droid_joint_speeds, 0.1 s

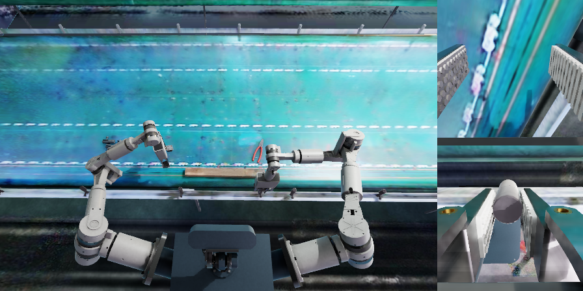R joints -26 66 26 -112 69 93 93, 312 -193 45, 3 0 -100, 0 -100 0, 19. L joints 25 70 -51 -95 -70 112 -1, 443 292 104, 1 0 -100, -94 -34 -1, 62. Camera -82 0 1233, 48 2 -88, 2 -100 -1

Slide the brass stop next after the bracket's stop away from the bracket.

[0.10, -0.22, -0.24, -0.04, 0.08, -0.35, -0.01, 0.82, 0.00, 0.00, 0.00, 0.00, 0.00, 0.00, 0.00, 0.21]
